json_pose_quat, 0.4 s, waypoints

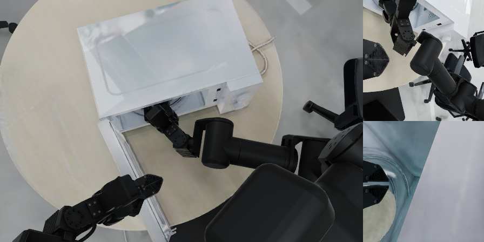R 514 -79 97, 93 -7 -36, -1 -99 16, 8. L 253 71 313, -15 -69 -71, -98 21 0, 0. Camera 184 55 1097, 17 -16 -97, -67 -74 0
{"right": {"position": [0.514, -0.079, 0.097], "rotation": [0.069, 0.825, 0.039, 0.559], "gripper": 0.008}, "left": {"position": [0.253, 0.071, 0.313], "rotation": [0.299, 0.579, -0.720, 0.239], "gripper": 0.000}}

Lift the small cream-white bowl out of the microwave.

{"right": {"position": [0.509, -0.076, 0.109], "rotation": [0.069, 0.826, 0.040, 0.558], "gripper": 0.000}, "left": {"position": [0.254, 0.070, 0.313], "rotation": [0.297, 0.578, -0.721, 0.240]}}
